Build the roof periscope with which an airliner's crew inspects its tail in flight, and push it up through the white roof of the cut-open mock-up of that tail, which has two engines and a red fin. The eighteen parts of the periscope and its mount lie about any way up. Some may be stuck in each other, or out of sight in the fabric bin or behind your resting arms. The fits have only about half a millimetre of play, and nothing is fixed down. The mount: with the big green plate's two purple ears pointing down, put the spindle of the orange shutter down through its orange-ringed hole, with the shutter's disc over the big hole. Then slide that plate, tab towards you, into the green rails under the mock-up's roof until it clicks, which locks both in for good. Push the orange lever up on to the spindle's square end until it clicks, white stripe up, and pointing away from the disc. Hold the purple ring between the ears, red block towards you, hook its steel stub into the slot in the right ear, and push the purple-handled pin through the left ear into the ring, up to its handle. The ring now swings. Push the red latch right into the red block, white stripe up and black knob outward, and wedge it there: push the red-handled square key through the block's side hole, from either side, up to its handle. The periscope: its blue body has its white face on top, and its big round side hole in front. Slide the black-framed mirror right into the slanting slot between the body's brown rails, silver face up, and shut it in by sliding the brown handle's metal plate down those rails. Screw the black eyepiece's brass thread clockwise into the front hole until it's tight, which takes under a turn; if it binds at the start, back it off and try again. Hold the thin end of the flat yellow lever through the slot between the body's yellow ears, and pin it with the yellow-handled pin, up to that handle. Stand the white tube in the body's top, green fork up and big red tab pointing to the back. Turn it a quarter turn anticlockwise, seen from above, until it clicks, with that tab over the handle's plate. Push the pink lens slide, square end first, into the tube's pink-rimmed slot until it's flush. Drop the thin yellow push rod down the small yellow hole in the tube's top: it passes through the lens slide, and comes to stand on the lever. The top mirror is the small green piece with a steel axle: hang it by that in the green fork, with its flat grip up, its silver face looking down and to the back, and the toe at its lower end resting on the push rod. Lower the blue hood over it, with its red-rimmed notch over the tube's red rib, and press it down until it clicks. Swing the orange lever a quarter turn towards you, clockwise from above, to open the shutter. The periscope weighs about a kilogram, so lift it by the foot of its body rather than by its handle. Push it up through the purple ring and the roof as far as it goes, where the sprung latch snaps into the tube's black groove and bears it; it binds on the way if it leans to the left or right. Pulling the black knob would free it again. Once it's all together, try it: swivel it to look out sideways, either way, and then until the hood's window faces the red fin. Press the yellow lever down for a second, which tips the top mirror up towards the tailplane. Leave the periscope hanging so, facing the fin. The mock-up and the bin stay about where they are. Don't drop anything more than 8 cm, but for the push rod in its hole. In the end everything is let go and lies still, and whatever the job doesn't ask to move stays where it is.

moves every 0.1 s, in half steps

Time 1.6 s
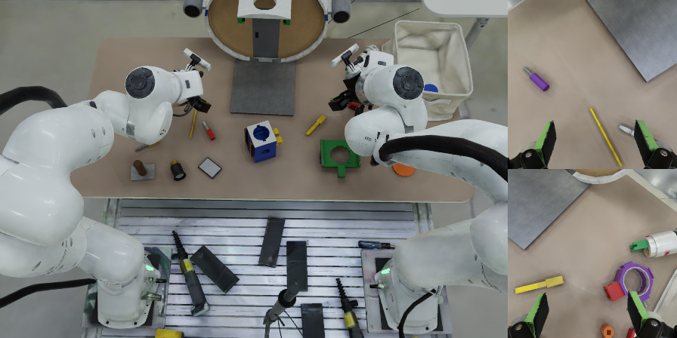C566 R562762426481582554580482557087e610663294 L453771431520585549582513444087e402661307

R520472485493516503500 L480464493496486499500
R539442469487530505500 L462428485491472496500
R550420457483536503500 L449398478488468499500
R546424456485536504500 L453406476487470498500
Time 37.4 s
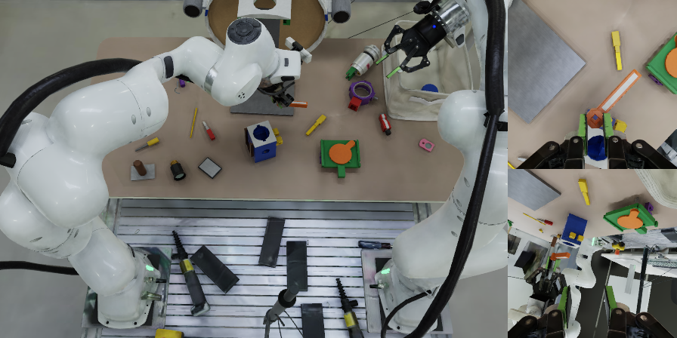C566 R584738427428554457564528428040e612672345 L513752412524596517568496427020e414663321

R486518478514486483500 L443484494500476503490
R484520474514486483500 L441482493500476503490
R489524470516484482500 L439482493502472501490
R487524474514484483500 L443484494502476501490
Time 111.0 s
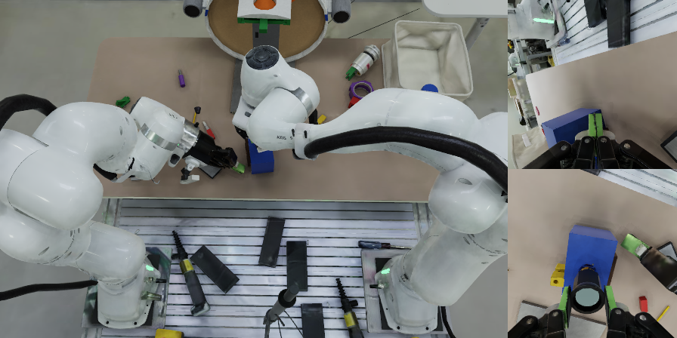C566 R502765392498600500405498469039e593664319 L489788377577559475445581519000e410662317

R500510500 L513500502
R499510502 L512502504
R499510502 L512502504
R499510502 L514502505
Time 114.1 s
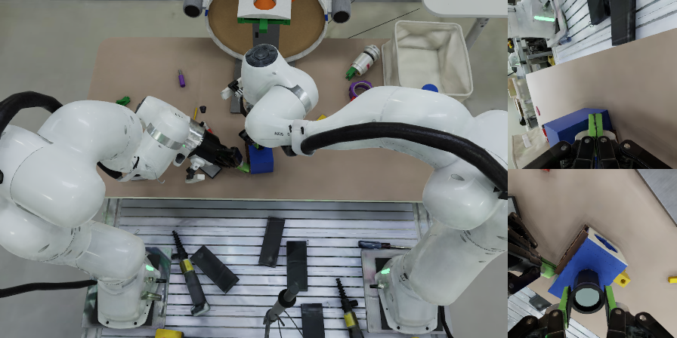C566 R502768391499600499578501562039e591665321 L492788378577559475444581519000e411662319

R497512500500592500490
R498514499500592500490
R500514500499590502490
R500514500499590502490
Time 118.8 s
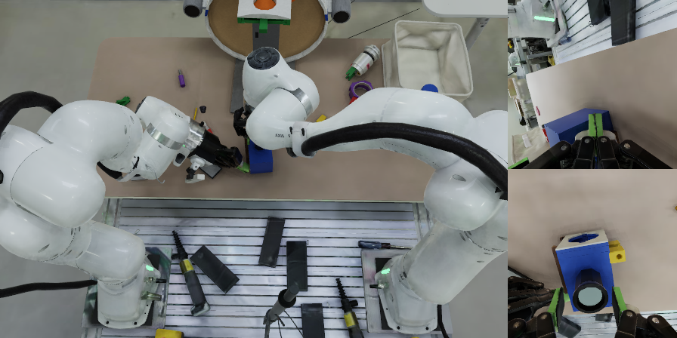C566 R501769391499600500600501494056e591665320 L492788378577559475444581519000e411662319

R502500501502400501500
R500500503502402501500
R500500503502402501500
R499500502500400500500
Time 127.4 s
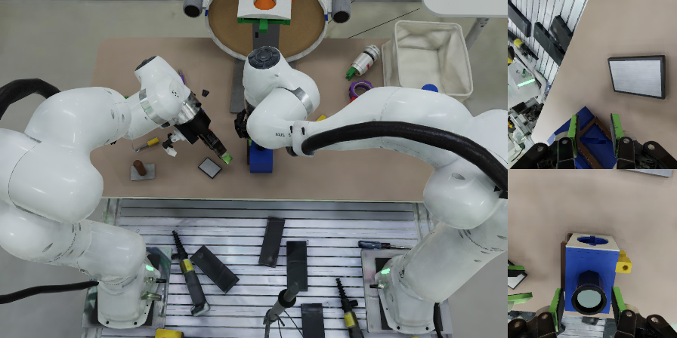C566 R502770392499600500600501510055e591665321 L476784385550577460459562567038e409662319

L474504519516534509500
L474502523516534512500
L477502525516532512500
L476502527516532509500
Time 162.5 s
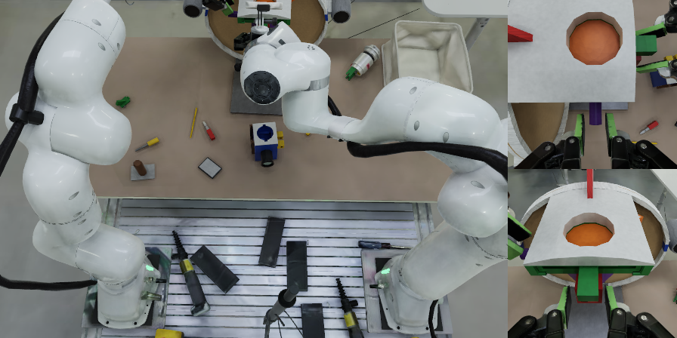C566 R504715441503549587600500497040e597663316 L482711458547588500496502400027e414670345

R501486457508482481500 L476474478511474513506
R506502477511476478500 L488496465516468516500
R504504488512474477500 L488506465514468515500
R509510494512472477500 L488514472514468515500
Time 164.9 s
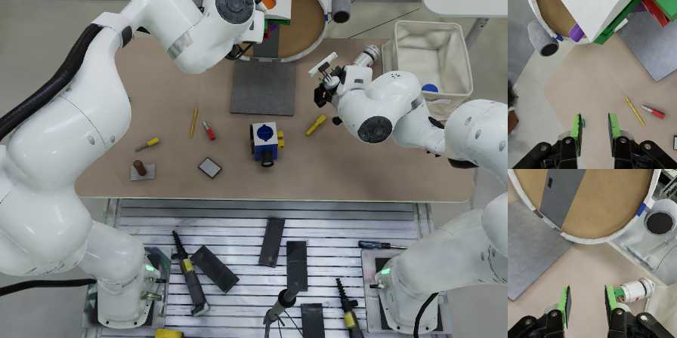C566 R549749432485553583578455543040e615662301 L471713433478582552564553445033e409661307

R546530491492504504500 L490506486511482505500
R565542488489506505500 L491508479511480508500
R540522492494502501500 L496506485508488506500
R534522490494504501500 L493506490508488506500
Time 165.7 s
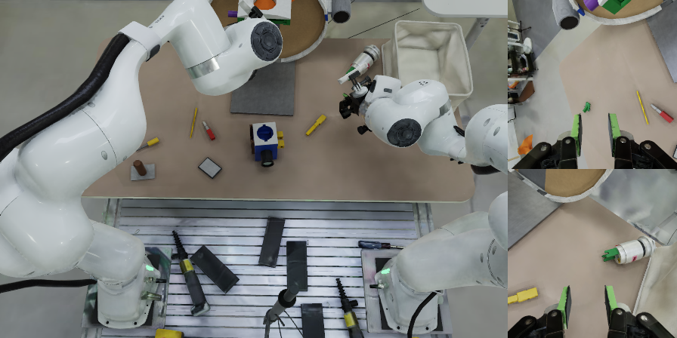C566 R568761427488562577584465542040e618663299 L468716427459572556569565467033e410662305

R543530481493510507500 L486508488512484504500
R562540475489510509500 L491514479515480506500
R540522485494506505500 L496510485509488504500
R534522483493508507500 L493508490509488504500
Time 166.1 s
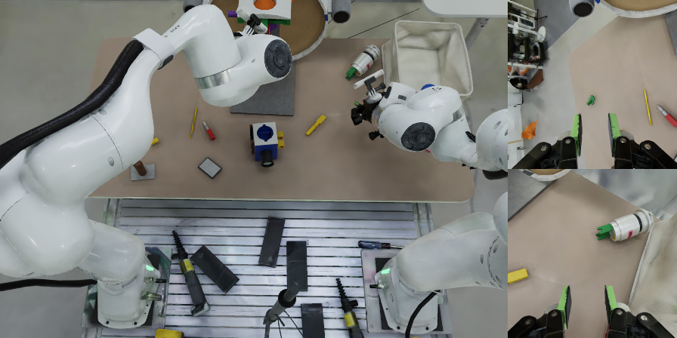C566 R578768423489567574589473538040e621663298 L466717423450565557570569482033e412662304

R539530476490512510500 L490510490513484502500
R558540467488514514500 L490516483517482504500
R538520481494508508500 L496512488510490503500
R532522479494510508500 L490512490512488504500
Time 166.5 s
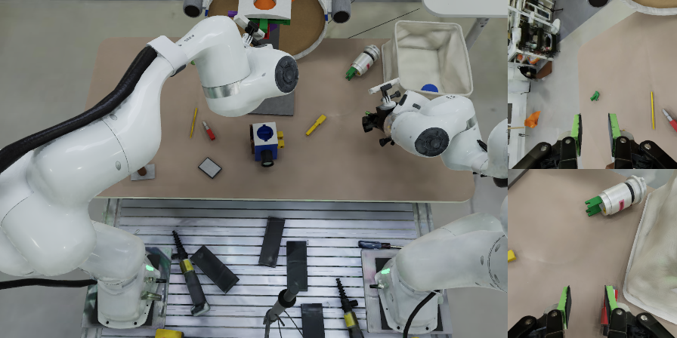C566 R586774418490571570593482531040e624664297 L463719421443559557570572496032e413662304

R536530474491514513500 L486514488515484503500
R552540466487516515500 L488520482518484506500
R552532466488514516500 L490520483519484504500
R549534466490516515500 L484520484520484502500
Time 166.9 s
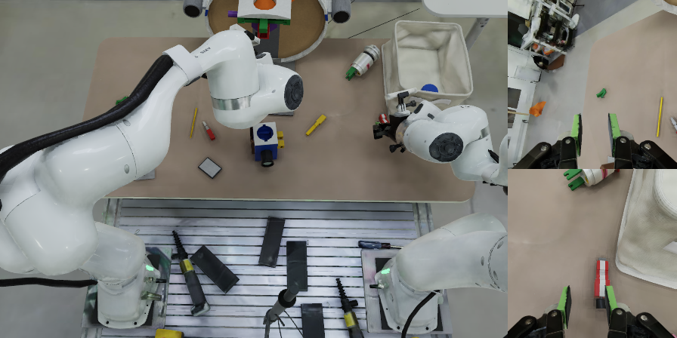C566 R596781411490575565598496521040e627664296 L460723417434549557567573514033e414662305

R549536466490516515500 L486522485520486502500
R526518481494508508500 L480528483525484503500
R507504497 L475532480530480502500
R497498505 L476544478532480500500
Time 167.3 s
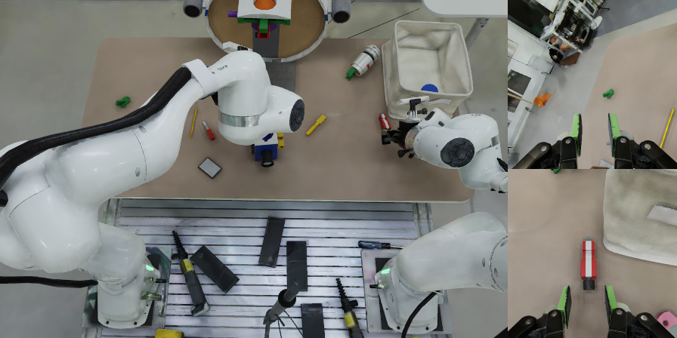C566 R600785407489577563599501516040e629665295 L456727414427539556563570533033e416662306

L481546479533482499500
L485554477533484494500
Re487496508 L487564476533484492500
Re487496508 L495570479526488484500
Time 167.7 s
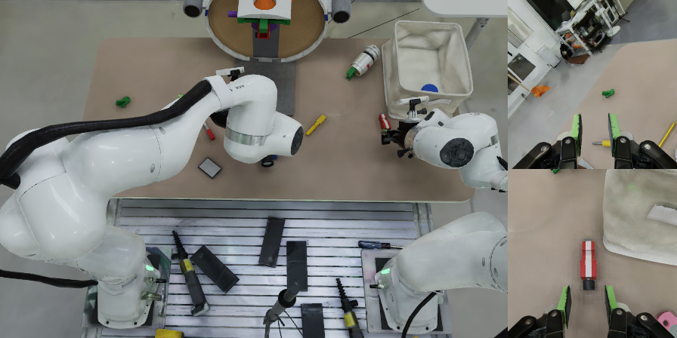C566 R600785407489577563599501515040e629665296 L452738409421528555560556557033e418663311

L504572483521494481500
L506560485516498482500
L510562485511502481500
L520568490507506476500
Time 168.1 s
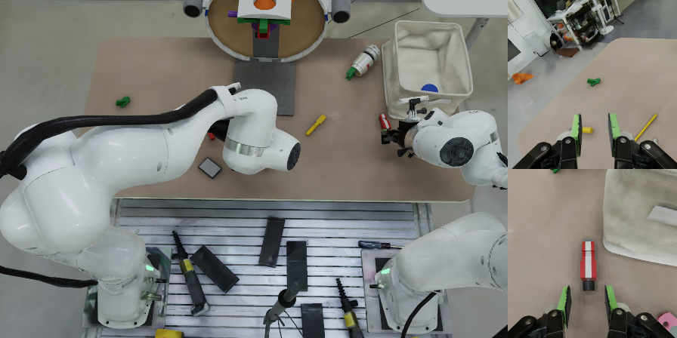C566 R600785408489577562599501515040e628665297 L453751406424532556565540565033e420663314

L520568492505506476500
L521566491503508475500
L527566493503512472500
L522556493501512478500
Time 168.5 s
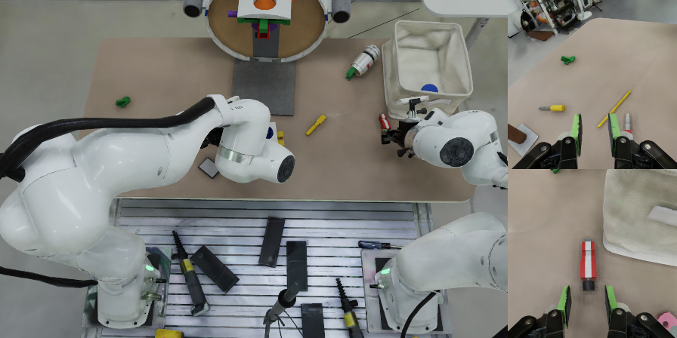C566 R600785407489577563599501516040e628665297 L459766404436545563576524560032e419663313

L519554494501512478500
L527556497500512476500
L524554497501512478500
L510530497501506488500
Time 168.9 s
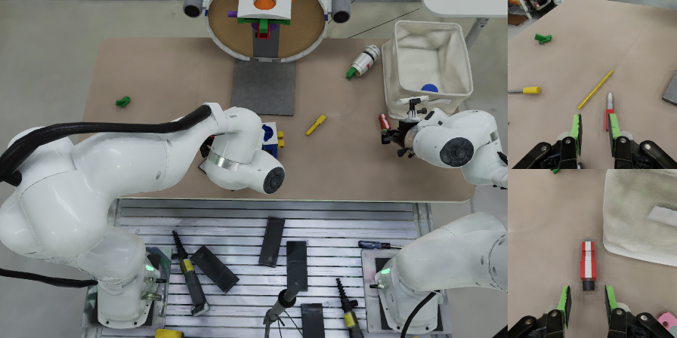C566 R600785408489577563599501516040e628665297 L463776403448553567583513554032e419663312

L511522498500504490500
Re489496505 L513524499501504488500
Re489496505 L511530498501506488500
L508526499499506492500
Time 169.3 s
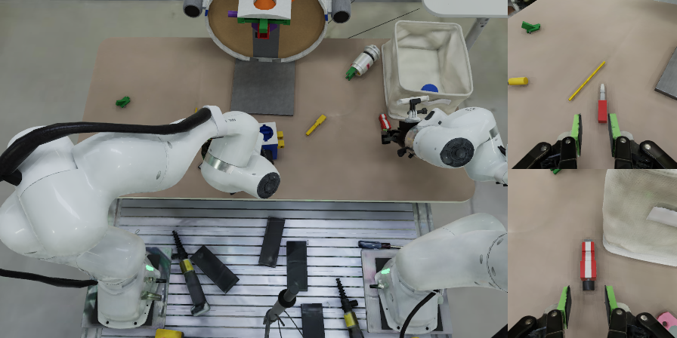C566 R600785408489577563599501516040e627664297 L466781403454556569585507552032e419663313

L509520501499504492500
L507516500500502493500
L507518497499502494500
L507518497499504494500
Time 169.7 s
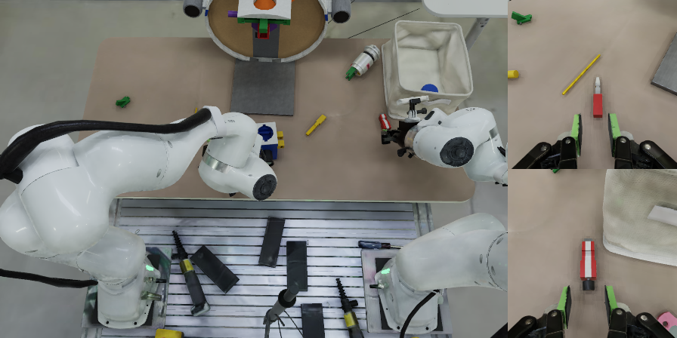C566 R600785407489577562599501516040e627664298 L467784403458558570587503550032e419663314

L508516499500504493500
L503512500
L503506500
L502502501
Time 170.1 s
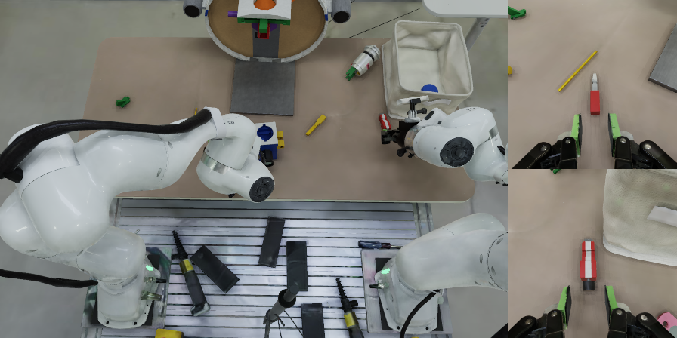C566 R600785408489577563599501516040e627664298 L468785403460559571587501549032e419663314

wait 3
R499512512 L495512511
R498522520 L488518521
R497528522498502499500 L485522524
R498516513 L495512514
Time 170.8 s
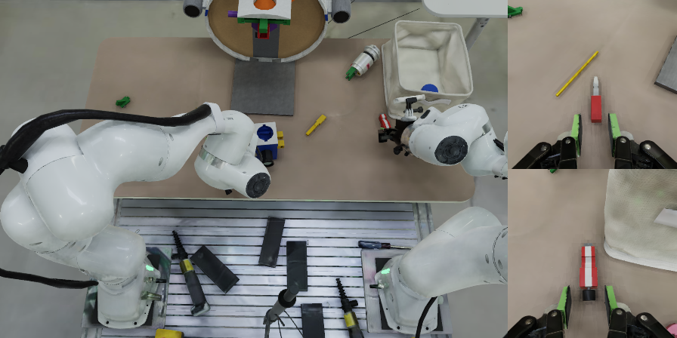C566 R600788411490577563599501515040e630665303 L465789406460559570587501549032e419663318

R500512507 L499504509
R501512508 L497506508
R500514510 L493510510
R499510509 L494510508
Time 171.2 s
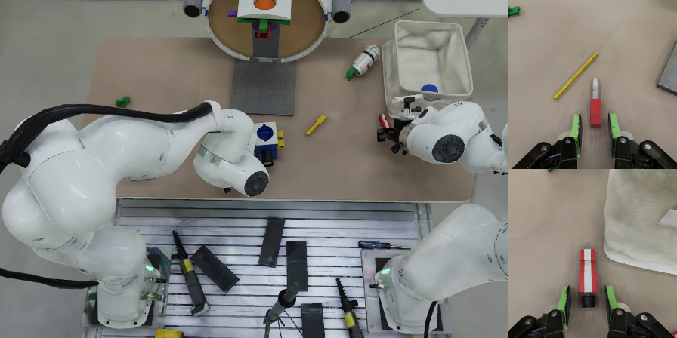C566 R599790413490577563599501515040e632665307 L465790408460559570587501549032e420663321

R500512507 L497506508
R500514507 L496506509
R501514508 L496510509
R501508506 L497506508
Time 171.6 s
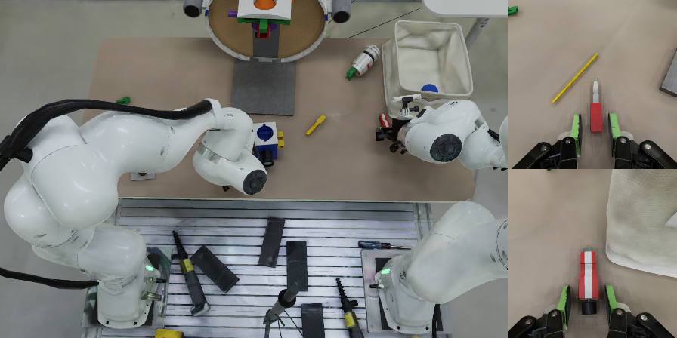C566 R599792414490577563599501515040e632665310 L464791410460559570587501549032e420664323

R502504501
hold
hold
hold
R501502498500500500460 L501498498500502500468
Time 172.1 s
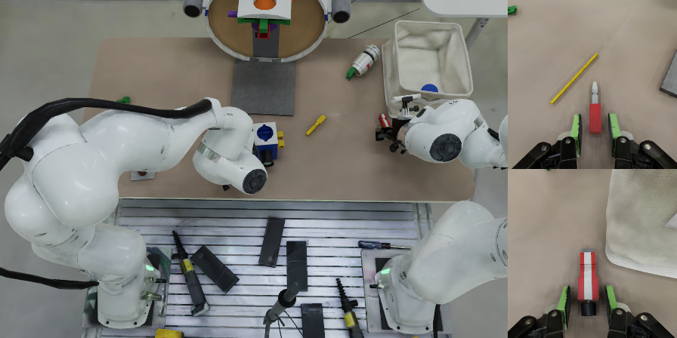C566 R599792414490577563599501515039e632665310 L464791410460559570587501549030e420664323

R503502500500500500460 L501500498500502500468
R503502500500500500463 L498500499500500500472
R500500500500500500472 L500500500500500500482
R499498502500500500478 L500500500500500500487
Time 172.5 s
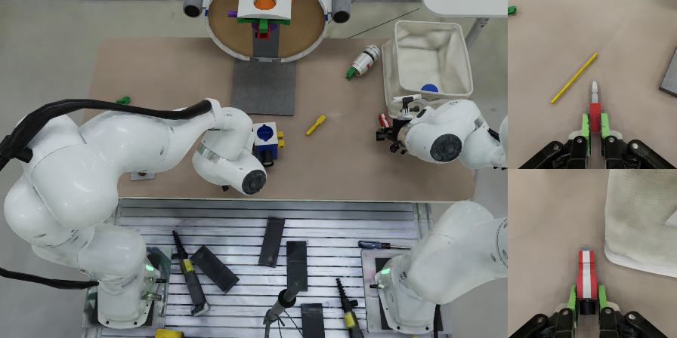C566 R599793414490577562599501515022e633666310 L464791410461559571588500548013e420664323

R499498502500500500478 L500500500500500500487
R500500500500500500478 L500500500500500500487
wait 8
L498472503
L495444504500498497490
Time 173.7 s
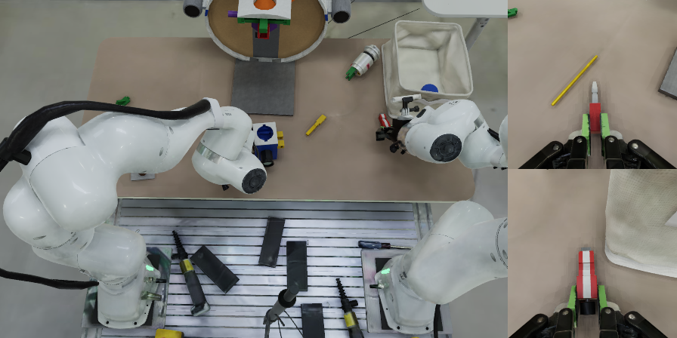C566 R599793414490577562599501515022e633666310 L464788410461559571587500549013e419663320

L480428510497492483490
L464440516493486473490
L471474514493492483490
L473478517494492481490
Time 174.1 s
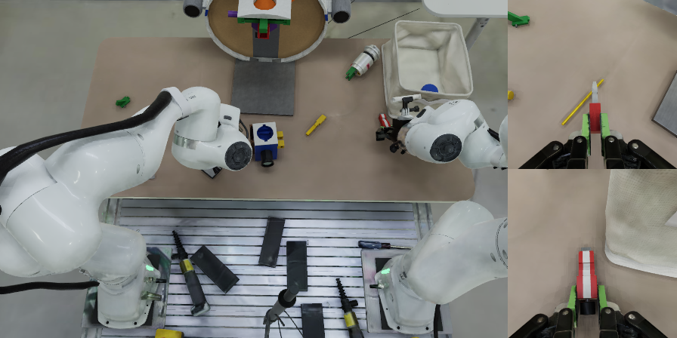C566 R599793414490577562599501515022e633666310 L458778413465566566583490555013e413662304

L472474515494486471490
L453454528491482464490
L453454528490484466490
L462466522489484467490
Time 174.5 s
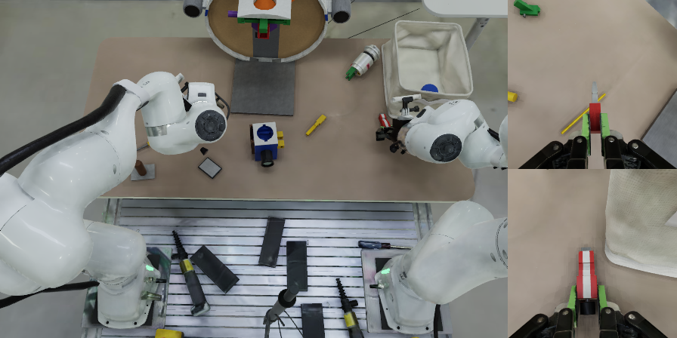C566 R599793414490577562599501515022e633666310 L450769419474577558570474566013e408663297

L464464523490484466490
L466464520489484467490
L473466517488484469490
L479468519485482470490
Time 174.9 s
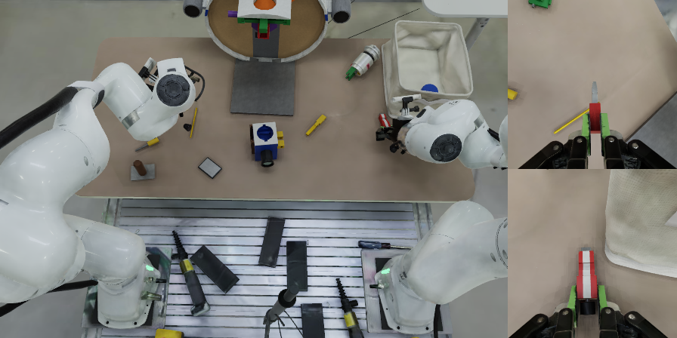C566 R599793414490577562599501515022e633666310 L444763423485585550556465575013e402663294

L482468519484482471490
L487470515482482470490
L490472515482482470490
L493474517481482472490
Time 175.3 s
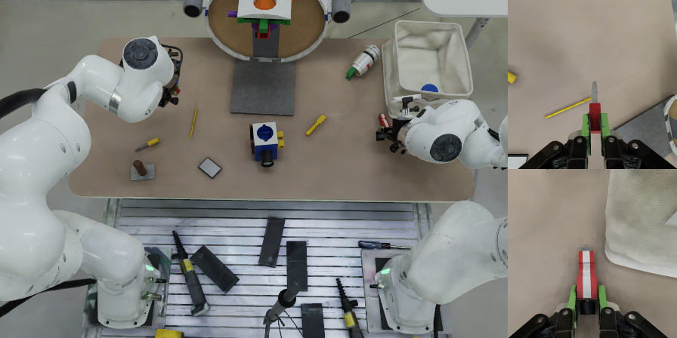C566 R599793414490577562599501515022e633666310 L440756427500593538533465587013e397663297

L496476517480482473490
L501476516478484472490
L500476514478484472490
L502478514477482474490
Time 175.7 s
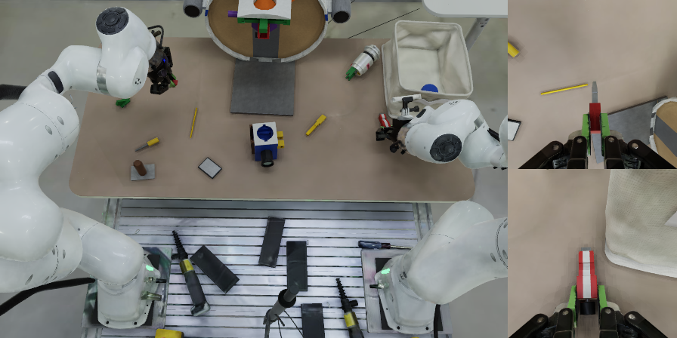C566 R599793414490577562599501515022e633666310 L439751430514596524514474595013e395662302

L505480513477482474490
L510480514477484474490
L508478513477484474490
L509478511476484475490
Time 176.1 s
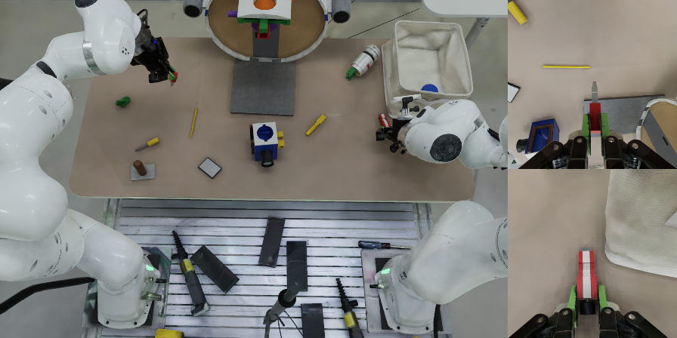C566 R599793414490577562599501515022e633666310 L440747432530595511498489599013e396662309

L512480511476484475490
L512482511476482475490
L514482512476482475490
L515480510476482475490
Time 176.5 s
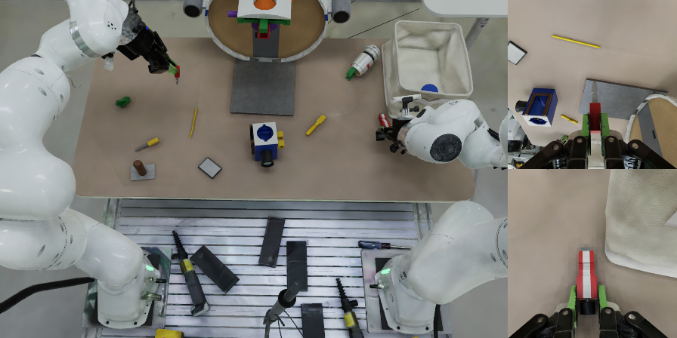C566 R599793414490577562599501515022e632665310 L443743434546589500484508598013e398662316

L515480510477482474490
R493472503 L515480510477482474490
R488446504 L515480510476482475490
R467444506505500496490 L515484510480484481490
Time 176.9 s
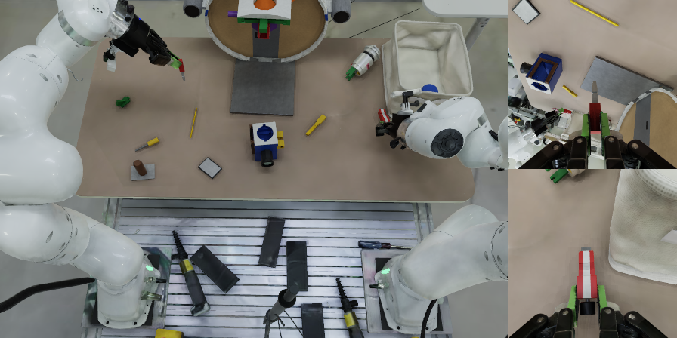C566 R598787415490577563599501515022e629664307 L446739435560579494475526593013e399662321

R449464506509500494490 L514486508483484483490
R435474508511502495490 L512488504484486484490
R439472510512502496490 L511488505486488485490
R443474511511500495490 L511488508486486485490
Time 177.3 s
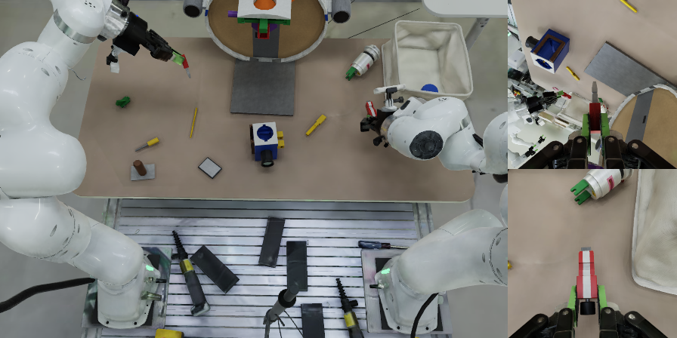C566 R585779417492572569599496515022e624663302 L449736437571570492469541586013e400662324

R433474511512500496490 L514488508486486485490
R457484509507502497490 L508492503491492489490
R459482505507502497490 L507494505490492490490
R452476505508500496490 L511490505488488486490
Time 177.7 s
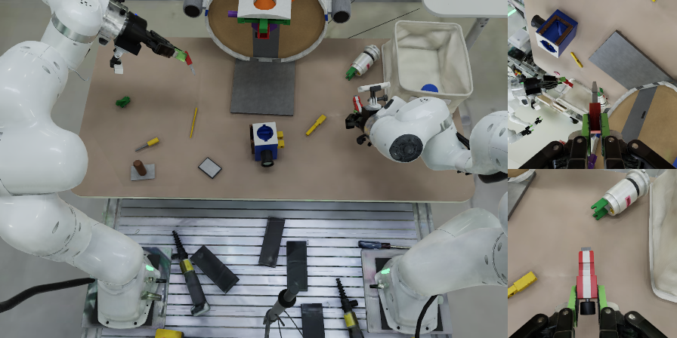C566 R574775419494568573599493515022e623663301 L451734438578563492467551579013e400663325

R434468507512500494490 L513488506486486485490
R458482504508502496490 L508494503491490491490
R464478499506502499490 L510494503491490491490
R459466495506502499490 L514490505488486486490
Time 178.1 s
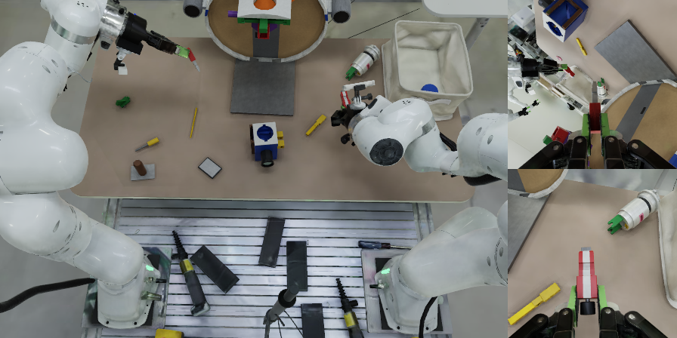C566 R566771420495564577599491514022e621663300 L453732438582557494465559573013e400663326

R440452494508500496490 L515488503486484485490
R465474494505502496490 L506494502491490491490
R473472490 L510492503491490491490
R466460486503502500490 L514490505489488487490
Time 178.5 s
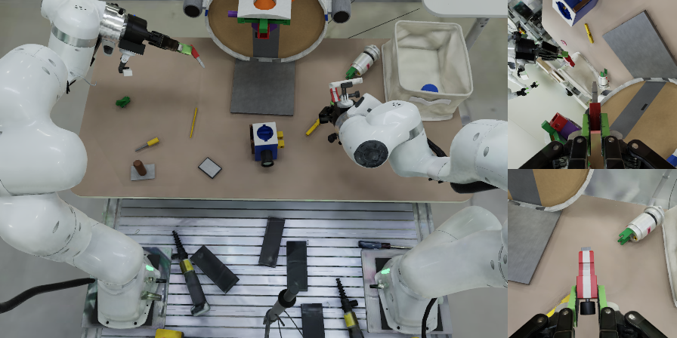C566 R557764419496561580599489513022e621663297 L455730439587549497464567565013e400663325

R451444480505502496490 L517490504486484485490
R473470486 L510492503491490491490
R479470485 L512492501491490491490
R474456481500502500490 L515490503488486489490
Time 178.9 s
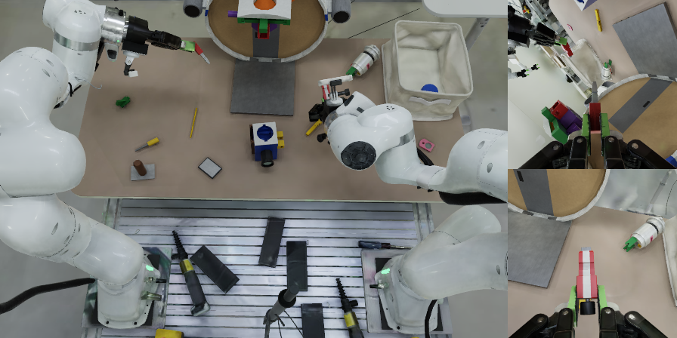C566 R549755416497559581599488512022e624664293 L458728440591542501465575556013e399662324

R462438471 L518490503488484486490
R479466478 L513492499491490491490
R482468480498504499490 L513492502491488491490
R480458476 L517492504488484489490
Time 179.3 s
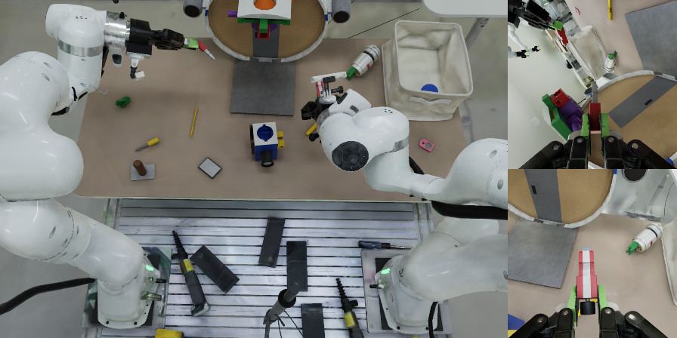C566 R543744411498558582599488510022e628666289 L461726441594534507466583545013e399662322

R468438465 L520490502488482486490
R486464475 L513494499491490491490
R487468481498504499490 L510492503490490493490
R477458477 L517490504487486491490
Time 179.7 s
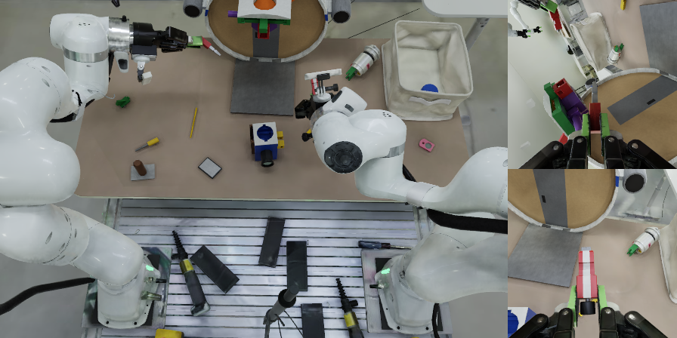C566 R538735406499558582599489509022e631668286 L464724441595528514469588535013e398662320

R467436467497504500490 L522488503486482488490
R485462477e502504487 L516494499491488491490
R483468486496504499490e490498493 L512494501491488491490
R470460486494504501490 L514492505488486489490
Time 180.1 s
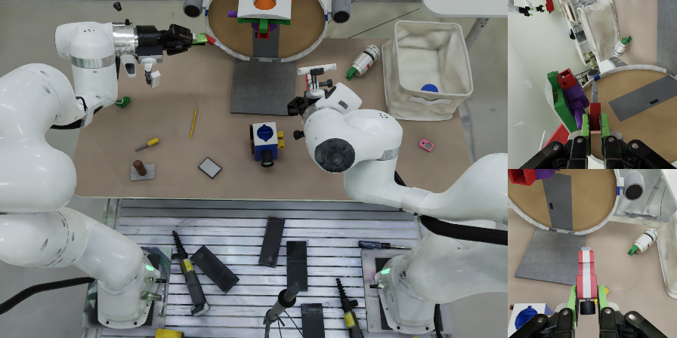C566 R533725401500559581599490507022e632668285 L467723442595522521473593525013e397662317

R457440481493504500490 L520490502486482488490
R474466489494504498490 L514494500493490493490
R469478505492506501490 L512492501493488493490
R455476515487506505490 L515490503488486489490
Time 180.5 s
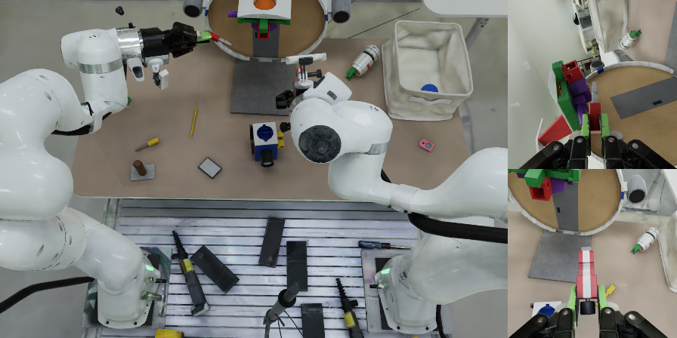C566 R527718400502562579600491504022e629667288 L469721442595518527477596517013e396662315

R439458520482508504490 L522490501485482487490
R444478534480508503490 L522488501485482487490
R452500547482508504490 L517490504486482488490
R454510558481508506490 L520490502486482488490
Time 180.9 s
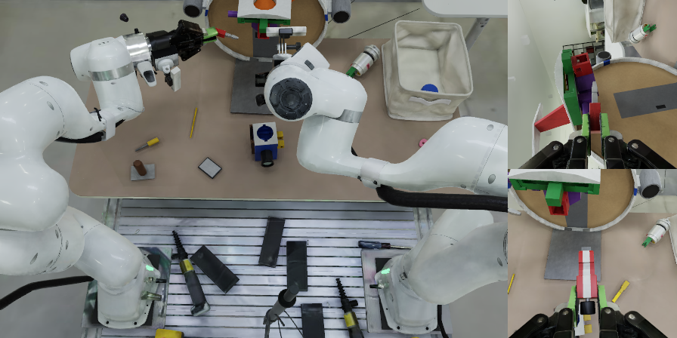C566 R515713408504572569600497498022e616663299 L474718443591512539486599503013e395662311

R467504536488504504490 L513494502491488491490
R468502534488504504490 L514494500493490493490
R473508535487506505490 L512492504490488490490
R466510547485506504490 L517492500490486490490
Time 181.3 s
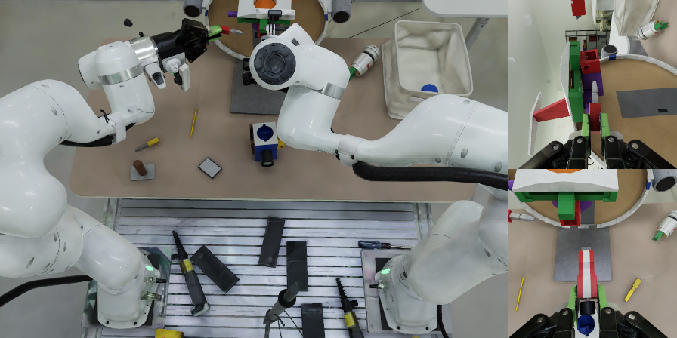C566 R509714416504578563600500494022e607662307 L477717444589509545493600495013e395662310

R469510540487504501490 L516494499492488494490
R482504519492502501490 L507496500495492497490
R491502516494500501490 L512498501495496497490
R494504518 L517496500496496495490
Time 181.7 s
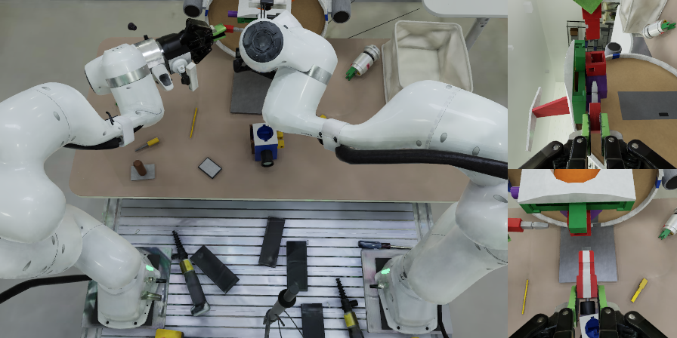C566 R505715421504581559600500493022e601662312 L480716444587508549497599490013e395662309

R492506521494500501490 L517498500497496498490
R492506519 L516500502498496499490
R494504515 L510500503498496499490
R496504512 L512500504497496498490
